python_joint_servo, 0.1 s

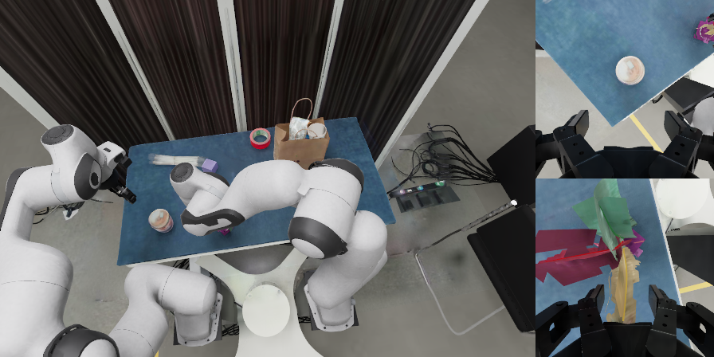R joints 30 8 26 -131 -5 138 121, 287 193 166, 0 0 -100, -97 25 0, 50. L joints -17 -48 37 -145 27 102 -5, 307 427 350, 0 1 -100, -59 -81 0, 82. Camera -133 -22 1202, 47 -3 -88, -9 -100 -2
right.servo_j([0.531, 0.146, 0.462, -2.280, -0.093, 2.407, 2.104])
right.gripper.move(0.050)
left.servo_j([-0.292, -0.832, 0.649, -2.523, 0.477, 1.780, -0.080])
left.gripper.move(0.082)

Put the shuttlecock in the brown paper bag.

right.servo_j([0.532, 0.154, 0.456, -2.273, -0.099, 2.406, 2.106])
